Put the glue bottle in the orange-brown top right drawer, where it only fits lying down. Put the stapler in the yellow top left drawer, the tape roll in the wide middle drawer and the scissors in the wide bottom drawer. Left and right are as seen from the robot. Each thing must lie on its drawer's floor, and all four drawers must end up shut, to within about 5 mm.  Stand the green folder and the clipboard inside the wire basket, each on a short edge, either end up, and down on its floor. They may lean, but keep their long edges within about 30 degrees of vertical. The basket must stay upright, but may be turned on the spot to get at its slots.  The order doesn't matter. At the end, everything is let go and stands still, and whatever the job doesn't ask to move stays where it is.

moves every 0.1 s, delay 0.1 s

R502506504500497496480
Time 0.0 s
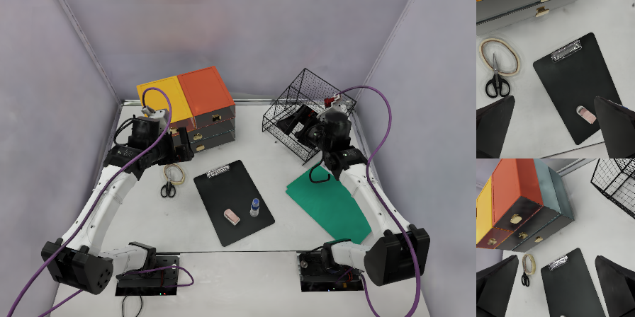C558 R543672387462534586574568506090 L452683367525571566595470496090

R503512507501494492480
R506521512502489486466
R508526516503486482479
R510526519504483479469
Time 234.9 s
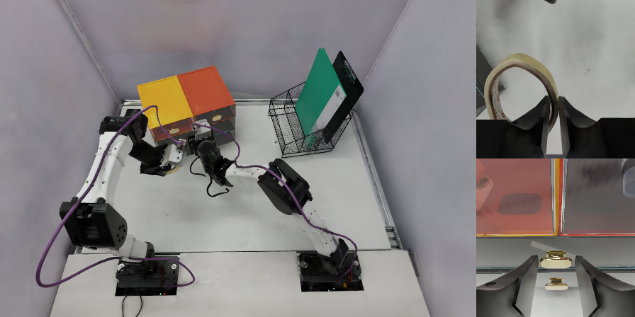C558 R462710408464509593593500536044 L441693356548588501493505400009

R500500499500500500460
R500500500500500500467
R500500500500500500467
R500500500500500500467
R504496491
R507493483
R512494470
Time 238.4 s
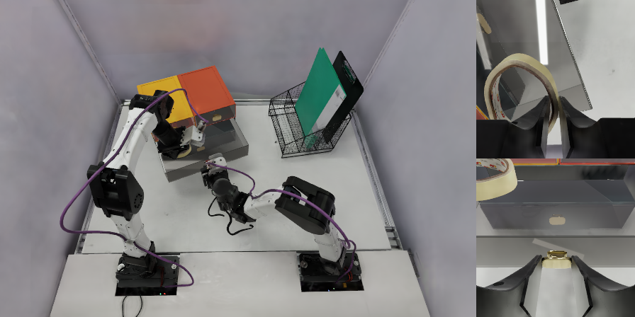C558 R475710374463506593593500537035 L448697375534594499500499400009

R503506499
R503506499
R503506499
R503505499
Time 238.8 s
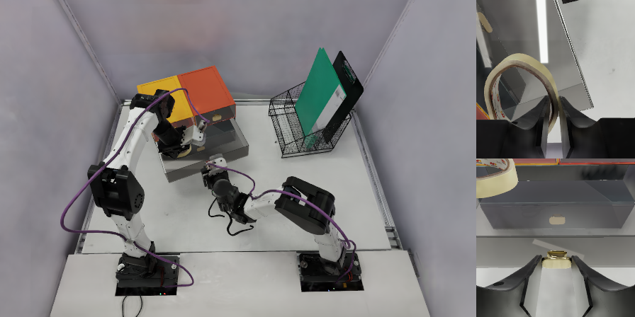C558 R475710374463506593593501537035 L448697375533594499501499400009

R503506500
R503505500
R502505500
R502505500
R502505500
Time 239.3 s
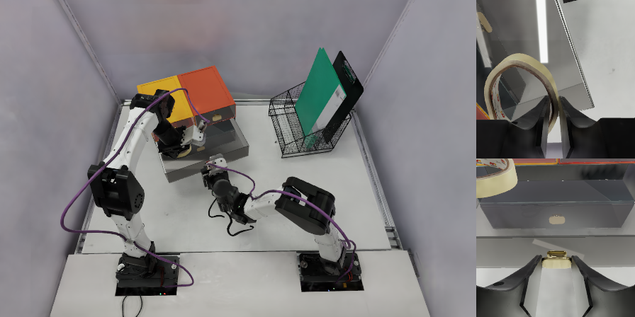C558 R475710373463506593593501537035 L448697375533594499501499400009

R502505501
R502505501
R502505501
R501504501
R501504500
R501503500
R500503500
R501503500
R500503499
R500503499
R500503499
R501503500
R501503500
R500503500
R500503499 L500505500
R500503499 L499510501
R500503499 L499520501
R500503500 L499530502
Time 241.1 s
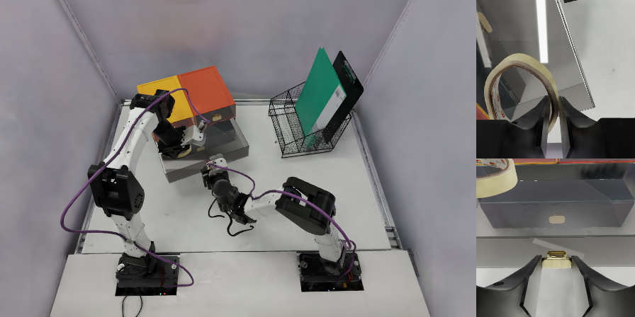C558 R475710373463507593593501537035 L448698375533594499501498400009

R501503500 L499537503
R500503500 L499537507
R500503499 L499536509503500499492
R500503499 L499533510504500499492
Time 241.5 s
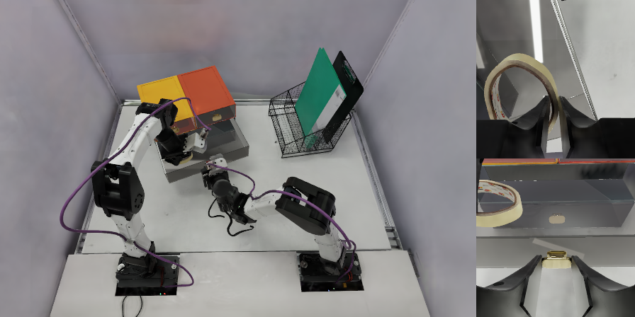C558 R475710373463507593593501537035 L447708374532595495500495400009

R500503499 L499528510504500499492
R500503500 L498525508503500499492
R500503500 L498520507
R501503500 L497519505
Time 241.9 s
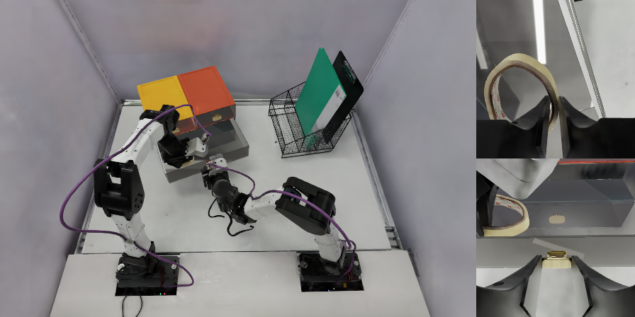C558 R475710373463507593593501537035 L448715376533595497500497400009

R500503499 L497515503501500500515
R500503499 L497511501500500500515
R500503499 L497509500500500500514
R500503500 L496508500
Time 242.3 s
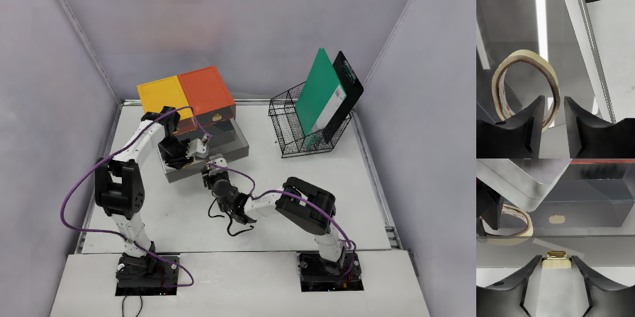C558 R475710373463507593593501537035 L448717377533594499500499400022

R500503500 L496508499
R500503500 L496508499
R500503499 L497507498
R500503499 L499494498
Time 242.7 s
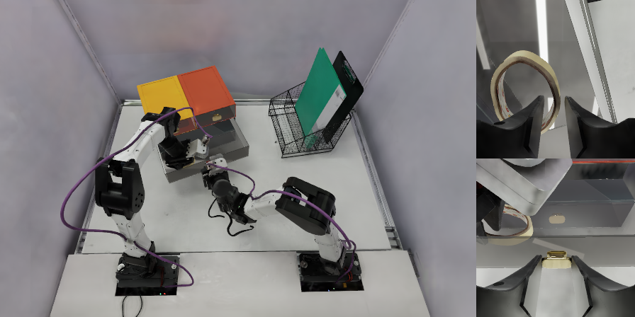C558 R475710373463507593593501537035 L448718377533594499500498400023

R500503499 L499481497
R501503500 L500464496
R500503500 L500448496
R500503500 L501438493
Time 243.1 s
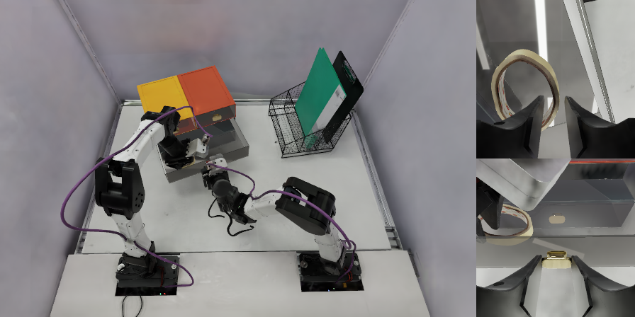C558 R475710373463507593593501537035 L448715377533594499500499400023

R500503500 L500435488
R500503500 L499453485
R500503499 L498472484496500500500
R500503499 L497489484495500500500
